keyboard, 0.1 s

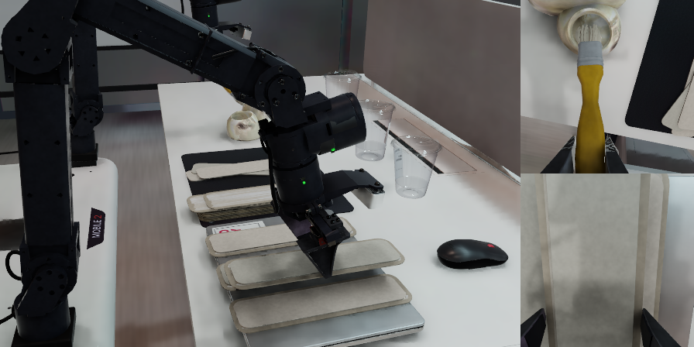R 74 397 635, 24 97 6, 27 0 -96, 69. L -114 297 1272, 8 100 4, 43 0 -90, 22. Camera 475, 0 40 92, 100 0 0

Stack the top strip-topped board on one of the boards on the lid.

R> d2 f3 s5 x6 L> x22
